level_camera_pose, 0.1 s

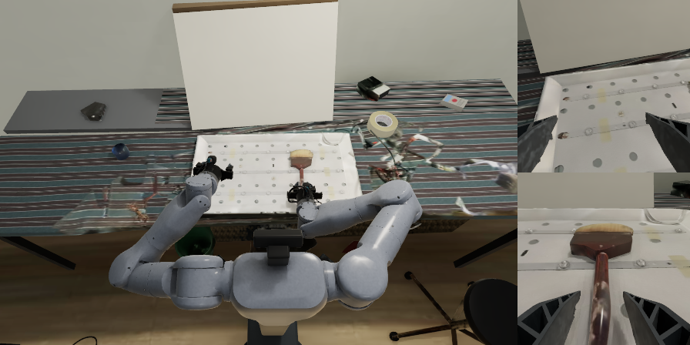R 161 1092 637, 4 43 90, 100 0 -5, 36. L -176 925 624, 9 56 82, 99 3 -13, 78. Camera 1131, -2 84 54, 100 3 0
R540773409504543590600500495036 L456731406509556582599503487078

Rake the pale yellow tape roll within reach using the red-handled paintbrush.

R540774410504543590600500495036
